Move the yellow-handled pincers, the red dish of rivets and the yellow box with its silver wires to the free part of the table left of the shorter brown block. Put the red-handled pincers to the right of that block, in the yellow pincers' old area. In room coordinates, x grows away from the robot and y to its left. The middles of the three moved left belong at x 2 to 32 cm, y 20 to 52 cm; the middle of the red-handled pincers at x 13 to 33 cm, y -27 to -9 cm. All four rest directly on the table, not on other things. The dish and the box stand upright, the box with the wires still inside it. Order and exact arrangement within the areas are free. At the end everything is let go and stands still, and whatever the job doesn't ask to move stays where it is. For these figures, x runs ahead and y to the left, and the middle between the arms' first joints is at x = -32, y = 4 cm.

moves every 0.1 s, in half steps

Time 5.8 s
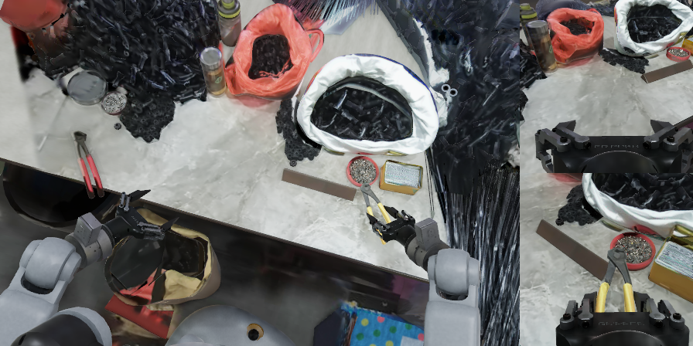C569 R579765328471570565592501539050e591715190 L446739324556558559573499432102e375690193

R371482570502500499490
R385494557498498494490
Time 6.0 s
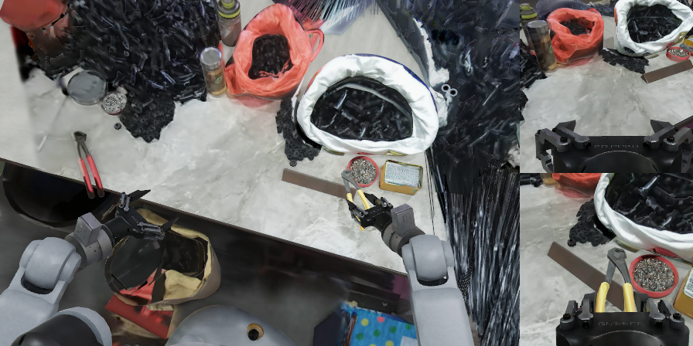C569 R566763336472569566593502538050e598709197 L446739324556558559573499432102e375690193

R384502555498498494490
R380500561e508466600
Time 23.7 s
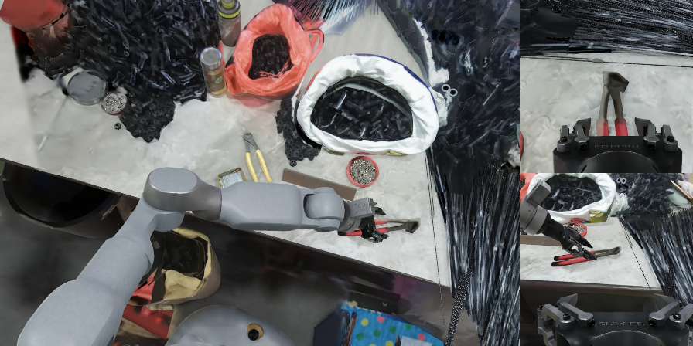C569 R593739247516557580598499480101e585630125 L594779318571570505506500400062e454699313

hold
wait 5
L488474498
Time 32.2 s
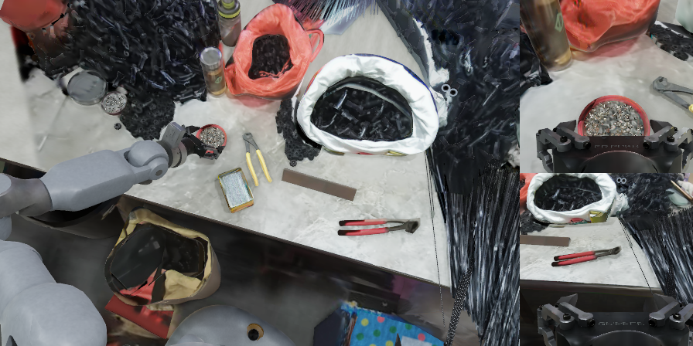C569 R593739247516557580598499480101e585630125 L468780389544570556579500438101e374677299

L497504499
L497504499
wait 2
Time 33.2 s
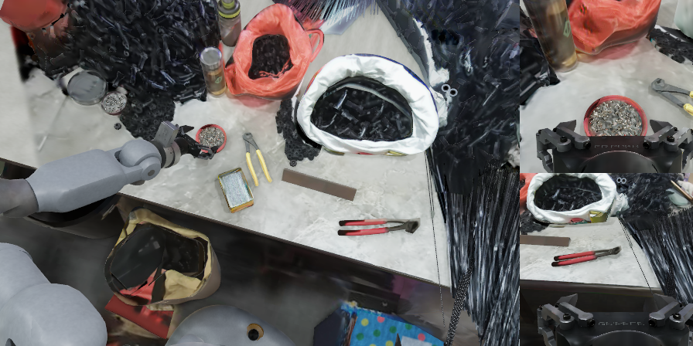C569 R593739247516557580598499480101e585630125 L464773385543571556579500439101e370670296

L484424466
L479422459
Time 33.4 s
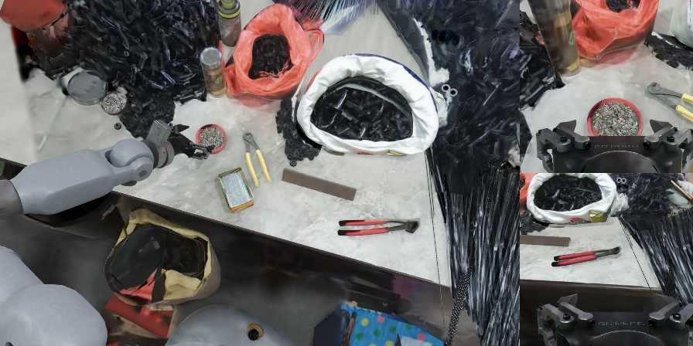C569 R593739247516557580598499480101e585630125 L461765382543571556579500439101e366664293

L478434457
L482448460
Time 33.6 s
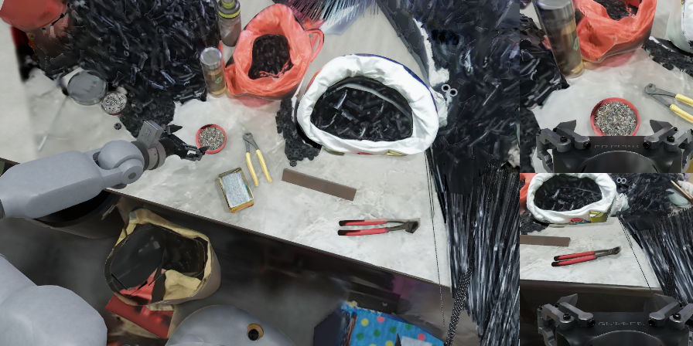C569 R593739247516557580598499480101e585630125 L458759378543571556579500439101e363658290

L489464468
L493472477
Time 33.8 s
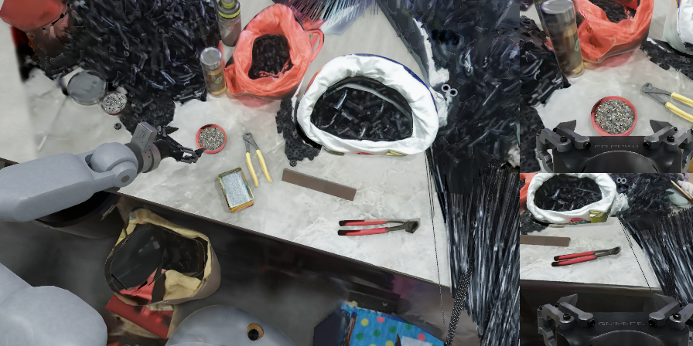C569 R593739247516557580598499480101e585630125 L457756376543571556579500439101e361654288

L501486487
L503494497
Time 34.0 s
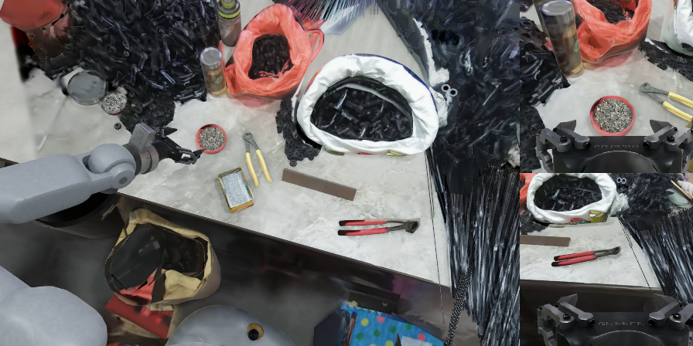C569 R593739247516557580598499480101e585630125 L457755375543571556579500438101e360652287

L504498499
L504498499
L504498499
L504498499
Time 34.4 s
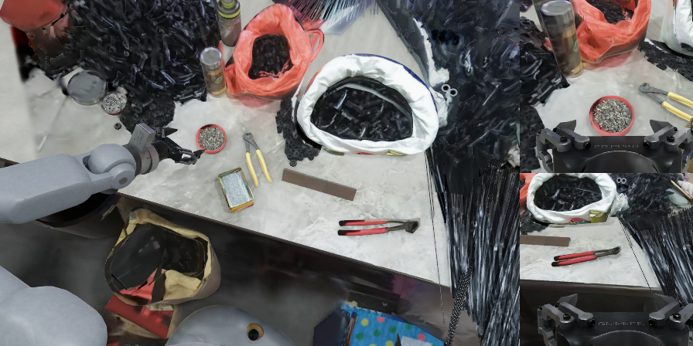C569 R593739247516557580598499480101e585630125 L457755374544571556579500438101e360652287

L503498501
hold
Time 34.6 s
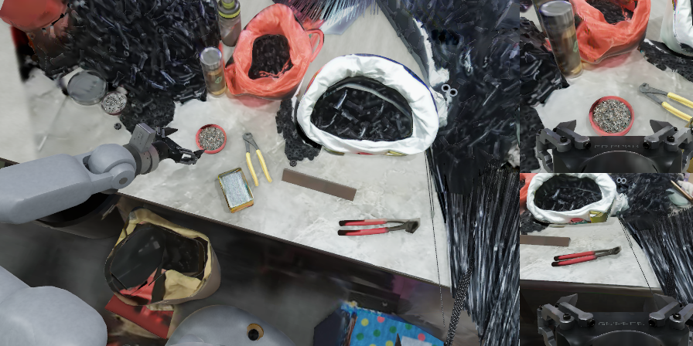C569 R593739247516557580598499480101e585630125 L457755374544570556579500438101e360653287

hold
hold
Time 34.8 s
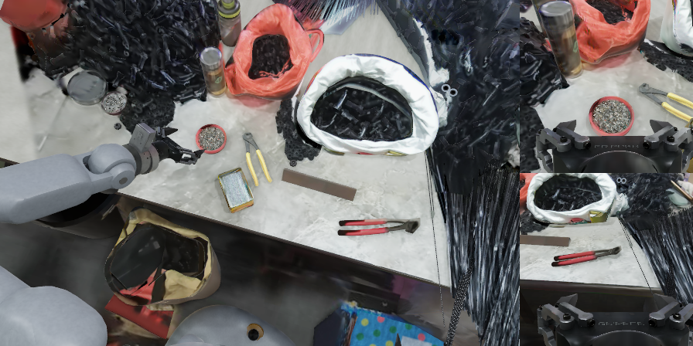C569 R593739247516557580598499480101e585630125 L457755374544570556579500438101e360653287

hold
hold
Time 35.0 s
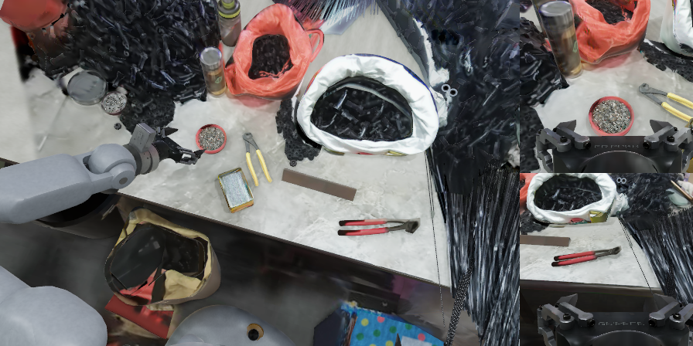C569 R593739247516557580598499480101e585630125 L457755374544570556579500438101e360653287

hold
hold
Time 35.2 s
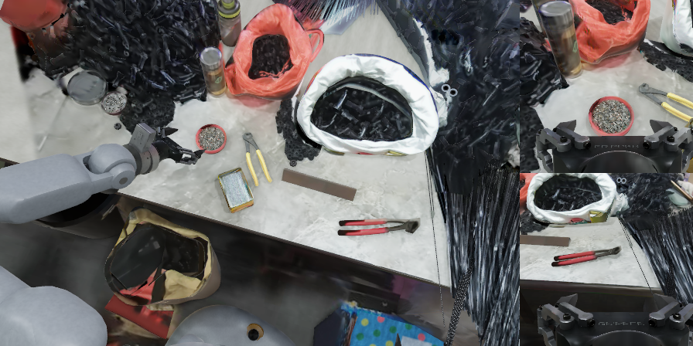C569 R593739247516557580598499480101e585630125 L457755374544570556579500438101e360653287

hold
hold
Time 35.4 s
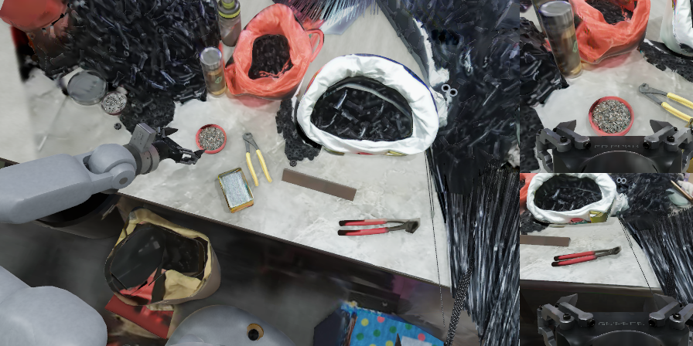C569 R593739247516557580598499480101e585630125 L457755374544570556579500438101e360653287

hold
hold
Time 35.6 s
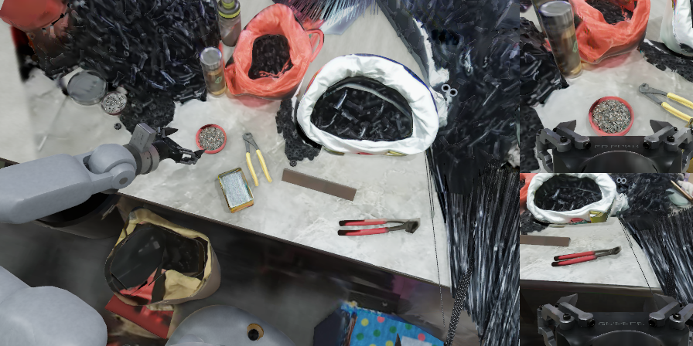C569 R593739247516557580598499480101e585630125 L457755374544570556579500438101e360653287

done
